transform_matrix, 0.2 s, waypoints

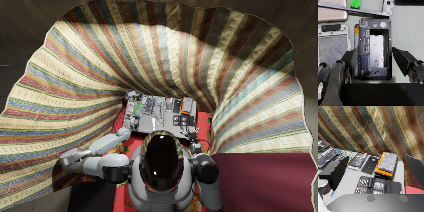R 296 -217 244, 95 13 -27, 13 -99 1, 92. L 352 233 26, 48 -13 -87, -25 -97 0, 59. Camera 65 4 1335, 32 0 -95, -2 -100 -1
right matrix: 0.271 0.133 0.953 0.296 0.043 -0.991 0.126 -0.217 0.962 0.007 -0.274 0.244; gripper: 0.092
left matrix: 0.839 -0.250 0.484 0.352 -0.215 -0.968 -0.127 0.233 0.500 0.002 -0.866 0.026; gripper: 0.059

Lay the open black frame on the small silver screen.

left matrix: 0.840 -0.247 0.482 0.351 -0.213 -0.969 -0.126 0.238 0.498 0.003 -0.867 0.019; gripper: 0.048
